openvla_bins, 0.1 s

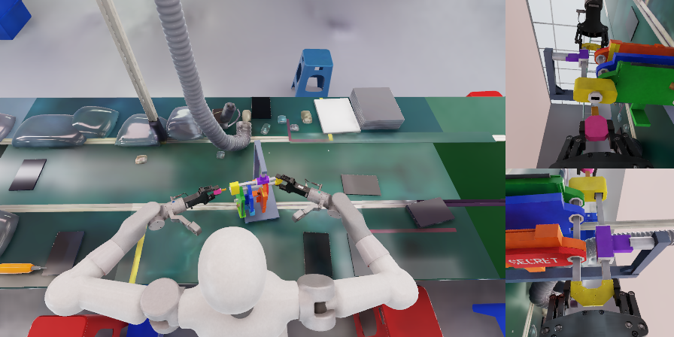R 111 52 1136, -90 -38 22, 2 -54 -84, 54. L -152 92 1103, 89 -36 29, 2 66 75, 27. Camera 1244, 2 -55 -84

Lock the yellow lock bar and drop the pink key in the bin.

128 128 128 128 128 128 255 128 128 128 128 128 129 0
